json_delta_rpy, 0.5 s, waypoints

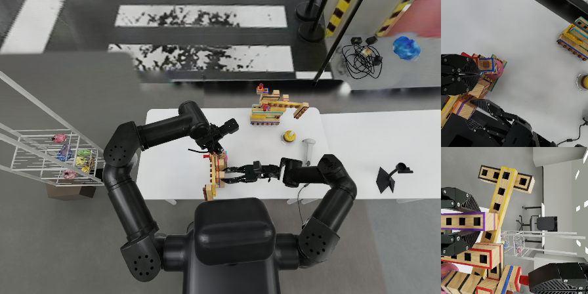R 327 10 222, 0 97 -25, 100 0 -1, 31. L 424 31 334, 11 -20 -97, -88 -47 -1, 0. Camera 47 22 1337, 37 0 -93, -2 -100 -1

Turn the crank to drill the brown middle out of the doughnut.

{"right": {"rotation": {"roll": -0.1, "pitch": 0.0, "yaw": 0.0}, "grip": 0.00}, "left": {"position": {"x": -1.1, "y": 4.0, "z": 0.8}, "rotation": {"roll": 0.0, "pitch": 0.2, "yaw": -0.1}}}
